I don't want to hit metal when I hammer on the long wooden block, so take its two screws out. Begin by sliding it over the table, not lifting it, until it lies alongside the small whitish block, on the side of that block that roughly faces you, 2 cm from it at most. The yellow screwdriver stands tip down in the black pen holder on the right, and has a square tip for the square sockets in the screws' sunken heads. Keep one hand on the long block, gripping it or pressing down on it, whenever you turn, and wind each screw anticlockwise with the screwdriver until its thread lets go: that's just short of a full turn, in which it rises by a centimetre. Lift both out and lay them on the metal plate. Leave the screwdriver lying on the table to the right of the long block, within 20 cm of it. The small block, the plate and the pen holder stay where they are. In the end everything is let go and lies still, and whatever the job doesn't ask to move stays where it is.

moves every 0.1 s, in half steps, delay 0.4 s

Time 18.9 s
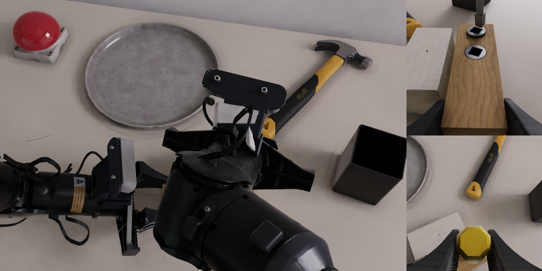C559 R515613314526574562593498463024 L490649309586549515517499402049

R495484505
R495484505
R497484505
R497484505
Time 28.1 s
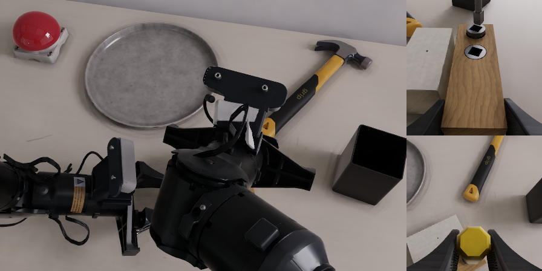C559 R515612315527573563593497463024 L490649309586549515517499401049

R500494500
R498494500
R500494500
R500496500
R498496500
R500496500
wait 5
R498502500
R496506503
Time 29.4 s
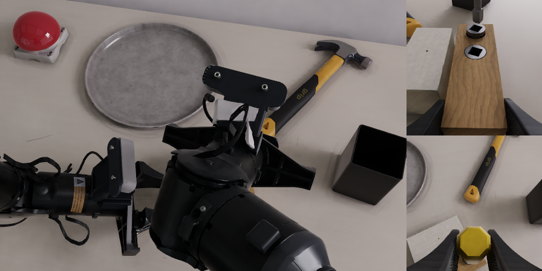C559 R515611315527572564593498463024 L490649309586549515517499401049

R498508502
R498510500
R498510500
R498512500
R498514500
R500516498
R500518498
R500520498
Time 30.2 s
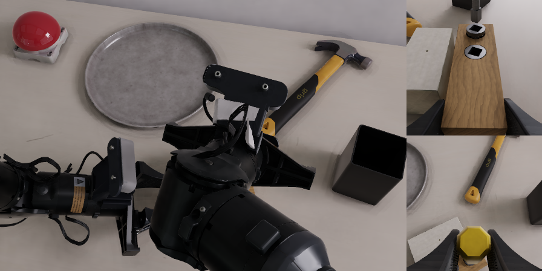C559 R515611315527572564593499463024 L490649309586549515517499401049

R500522498
R500524498
R500528498
R500530498
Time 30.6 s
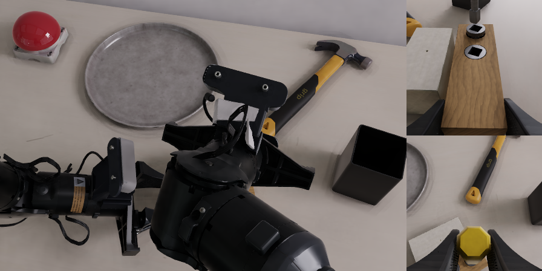C559 R515611315526572565593499463024 L490649309586549515517499401049

R502528498
R502524498
R500520498
R500518498
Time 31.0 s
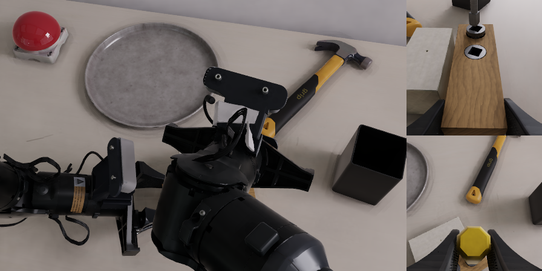C559 R515613315526572565593500463024 L490649309586549515517499401049

R502518498
R502514498
R502510498
R500506500
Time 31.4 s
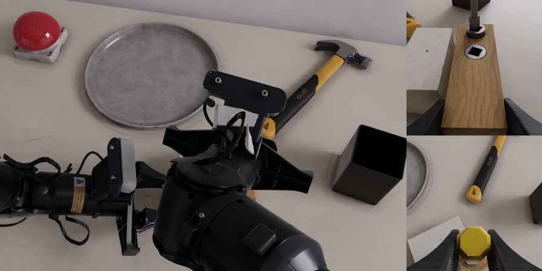C559 R515614315526572565593499463024 L490649309586549515517499401049

hold
hold
R498502500502486500490
R496502501502470500490
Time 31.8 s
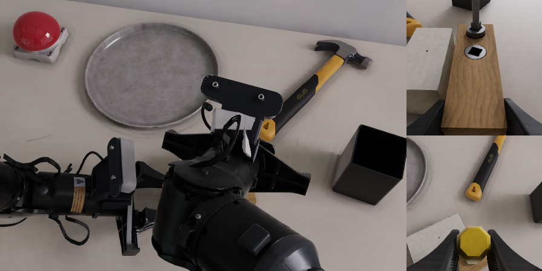C559 R514615315526572564593498464024 L490649309586549515517499401049

R492502502502442500490
R492500502500420500490
R490500502500404500490
R489504498498410500490
R492498500502430500490
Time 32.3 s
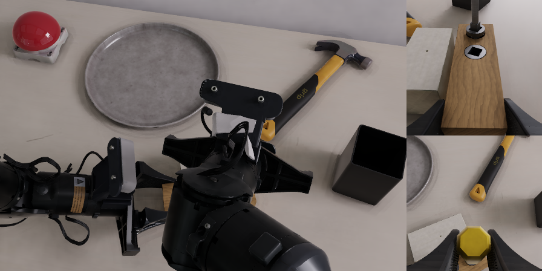C559 R514615315513571569599499483024 L490649309586549515517499401049

R493504495500446498490
R493502497500450500490
R497508494498452498490
R493502495500446502490
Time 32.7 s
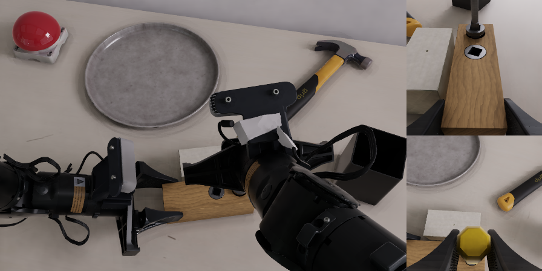C559 R513615316480573566596500529024 L490649309586549515517499401049

R492504491500436500490
R491502494500444502490
R486500492500428502490
R486500491498416502490
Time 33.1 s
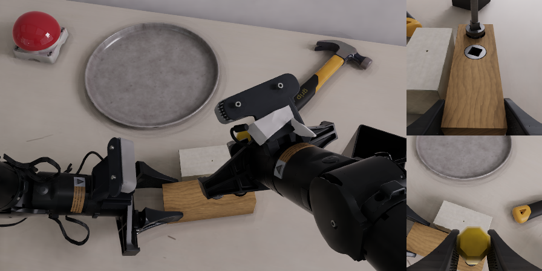C559 R512615315463572558585501553024 L490649309586549515517499401049

R488500490500402502490
R488500488500412502490
R489500486500428502490
R492494489501460504490
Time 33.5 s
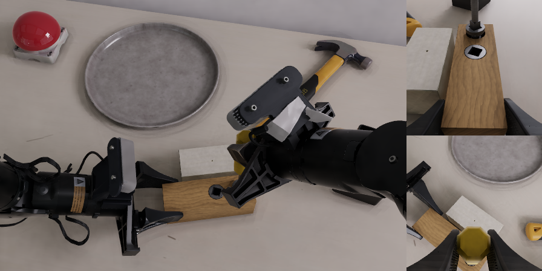C559 R512614315446572542563502578024 L490649309586549515517499401049

R493486495500484502490
R492472500500502502490
R490458502500512502490
R492452502501514504490
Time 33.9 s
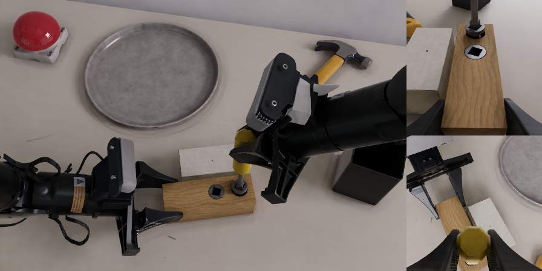C559 R511614314433572517528502596024 L490649309586549515517499401049

R494448501503514504490
R496456503505532505490
R499464506505552505490
R504472511507580503490
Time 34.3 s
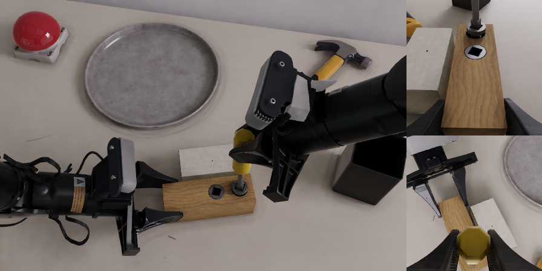C559 R511613314435573518531503595024 L490649309586549515517499401049

R509476515507598503490
R513478516507598503490
R511472516507576507490
R511476514507564505490
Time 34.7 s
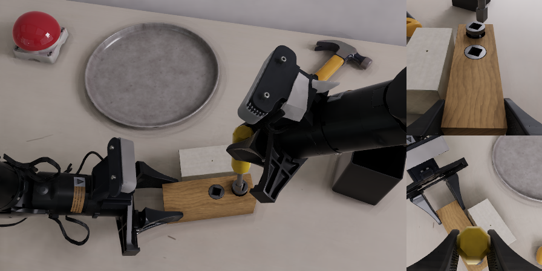C559 R511610313445575537558503581024 L490649309586549515517499401049

R509472515509556506490
R508476511507560505490
R508470511511556506490
R510472510509568506490
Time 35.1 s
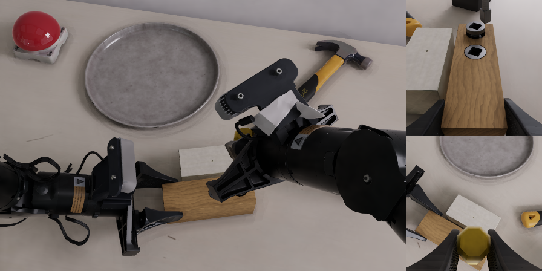C559 R512611314468576556587500549024 L490649309586549515517499401049

R510474510509556504490
R512476510507572505490
R514480508506586501490
R515484505505586503490
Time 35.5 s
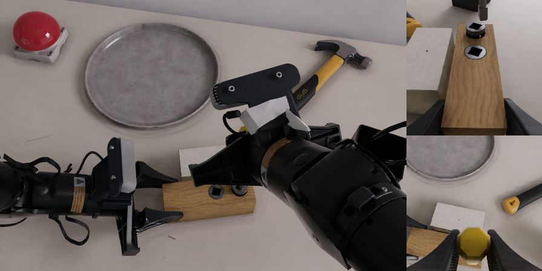C559 R513610315486575565597498523024 L490649309586549515517499401049

R517484503504576501490
R514494499504544501490
R507502497502520502490
R503506495502506500490
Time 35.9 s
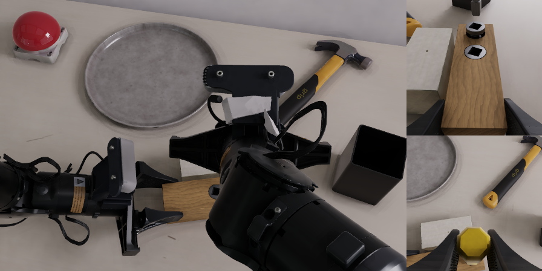C559 R514609316515573567598498480024 L490649309586549515517499401049

R501508496
R501506496
hold
R500496500
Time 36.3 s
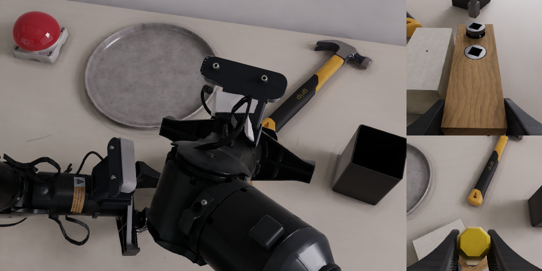C559 R515610316526572564593499464024 L490649309586549515517499401049

R502494502
R502494502
R500494500
R500496500
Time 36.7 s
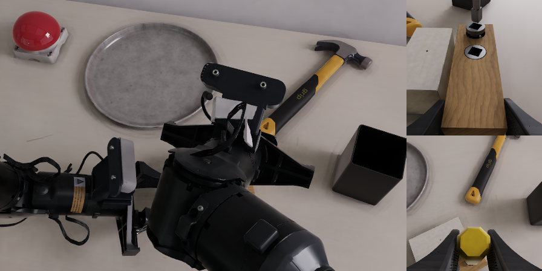C559 R515611315527572564593498463024 L490649309586549515517499401049

R500496500
R502496500
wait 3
R498500500
R498506500
R498506500
R498508500
R498510500
R498512500
R498514500
R498514500
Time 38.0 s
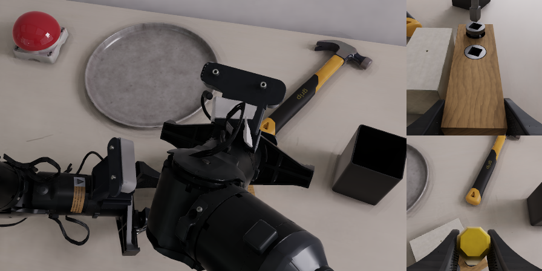C559 R515610316527571565593499463024 L490649309586549515517499401049

R498514500
R498516500
R496518501
R496520501
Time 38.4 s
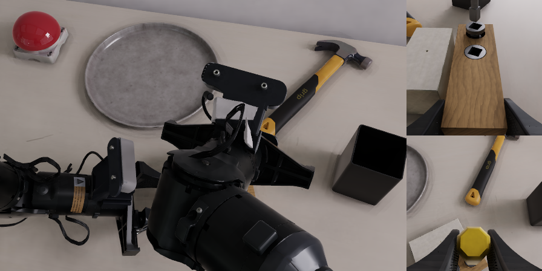C559 R515611315528571565593499462024 L490649309586549515517499401049

R496522501
R496522501
R494518501
R494518499
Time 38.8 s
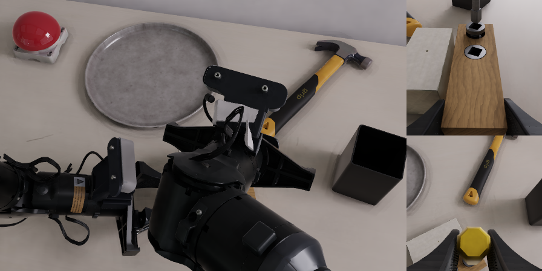C559 R515612315528571564592498462024 L490649309586549515517499401048

R496518499
R496518499
R496518499
R496518499
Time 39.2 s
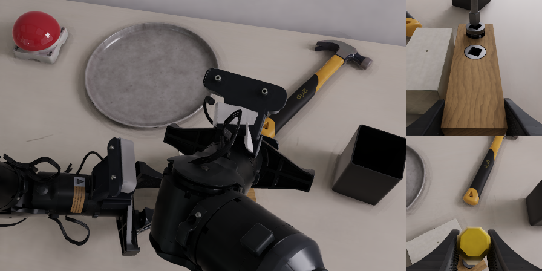C559 R515612315528571565592498462024 L490649309586549515517499401048

R496516499
R498512498
hold
hold
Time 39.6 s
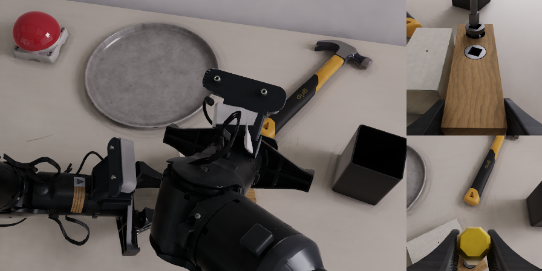C559 R515613315527571565593498463024 L490649309586549515517499401048

R498502500500486500490
R496502501500474500490
R494500501500448500490
R493500503500428500490
R490500502500416500490
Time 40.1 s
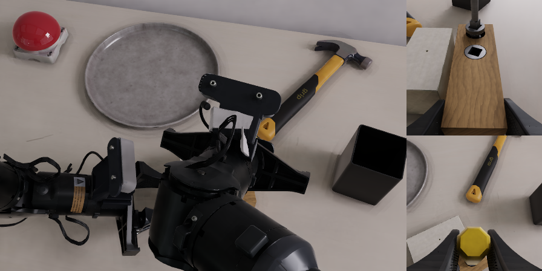C559 R514614315526571565593498464024 L490649309586549515517499401048

R488500502502412500490
R489502498500422500490
R492500500502440500490
R493504497500452498490
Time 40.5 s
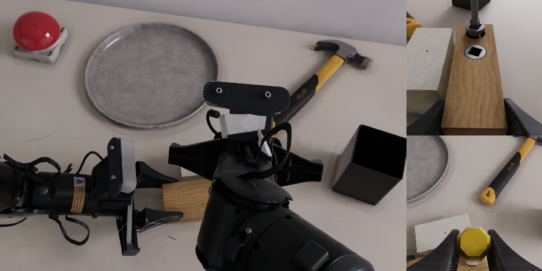C559 R514614316502572570600499497024 L490649309586549515517499401048

R493502497502456500490
R495504495500452498490
R491502496502454500490
R489502494502440502490
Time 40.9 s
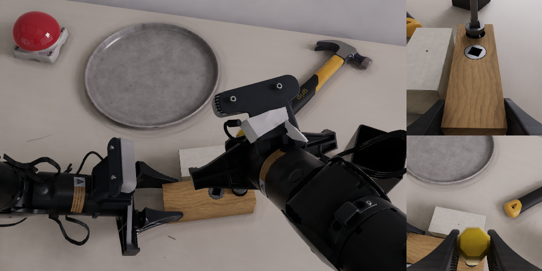C559 R513614316476572565594500535024 L490649309586549515517499401048

R487502494500440502490
R487502494500442500490
R487494496500464500490
R487486498500486500490
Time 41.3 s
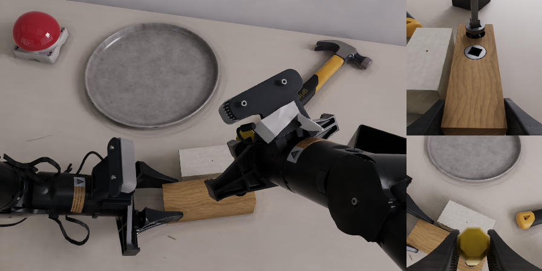C559 R512614315457572555579501561024 L490649309586549515517499401048

R490472502500502500490
R491458504500512502490
R493454503500514502490
R494450503503514504490
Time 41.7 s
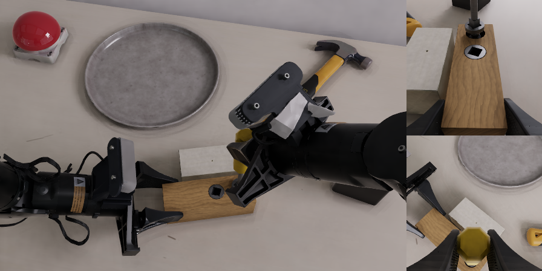C559 R512613315448572546567501574024 L490649309586549515517499401048

R492456502505534503490
R489464504507552503490
R493476503506560501490
R494476509511562502490
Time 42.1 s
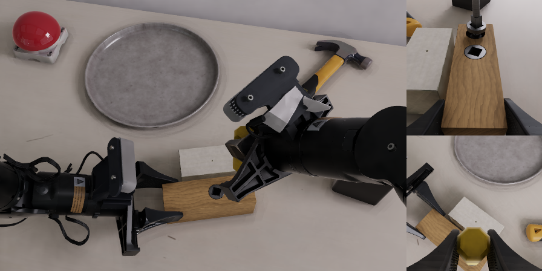C559 R511611315453574548574503567024 L490649309586549515517499401048

R495482505509560502490
R494472511513562506490
R492476510511580504490
R491482508509598502490
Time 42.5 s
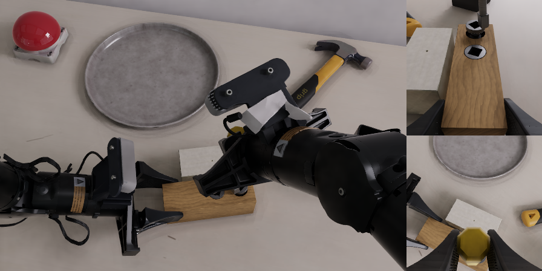C559 R510612314471576557589500545024 L490649309586549515517499401048

R495482507509592502490
R501482504511578502490
R502488502508546500490
R502496500506522501490
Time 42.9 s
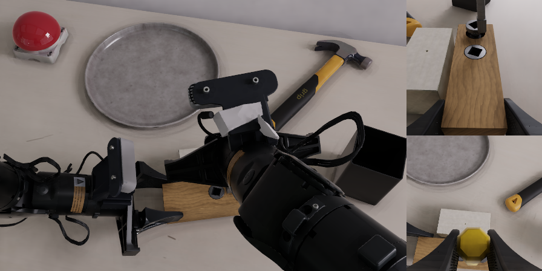C559 R507611315498574567600498505024 L490649309586549515517499401048

R502498500504506499490
R498498500
hold
R500494500
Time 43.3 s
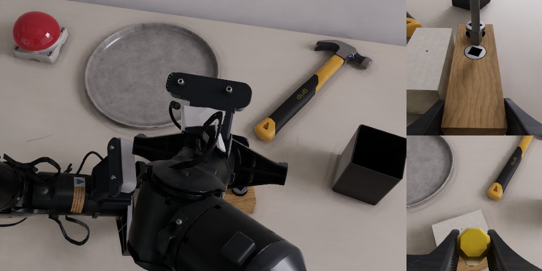C559 R506612314519572566597499474024 L490649309586549515517499401048

R500490502
R500488502
R500488502
R500488502
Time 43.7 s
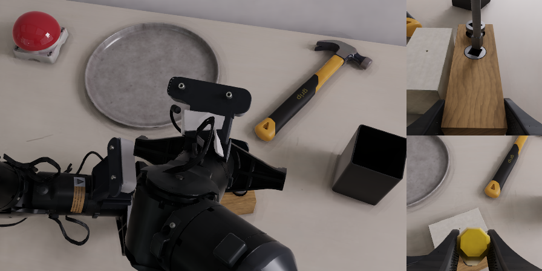C559 R506614314520572566596498473024 L490649309586549515517499401048

R500490502
R500490502
R500492500
R500494500
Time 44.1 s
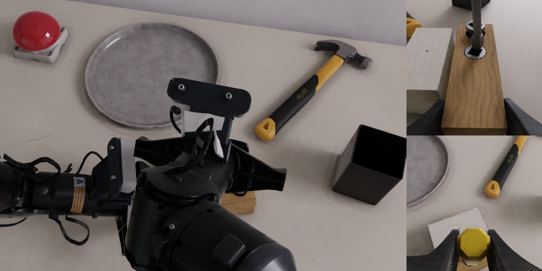C559 R506613314520572566596498473024 L490649309586549515517499401048

R500494500
R500494500
R500496500
hold
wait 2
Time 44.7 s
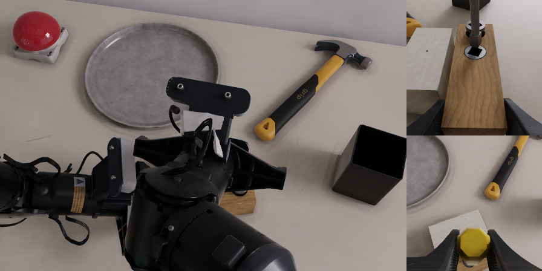C559 R506613315520571567596498473024 L490649309586549515517499401048

R496500499
R494502499
R496504499
R498504500
R498506500
R500508500
R500510500
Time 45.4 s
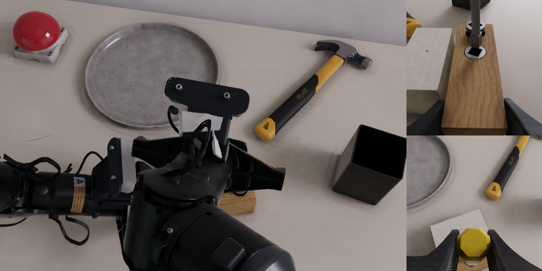C559 R505613314519571567596499474024 L490649309586549515517499401048

R500512500
R500512500
R500514500
R500516500
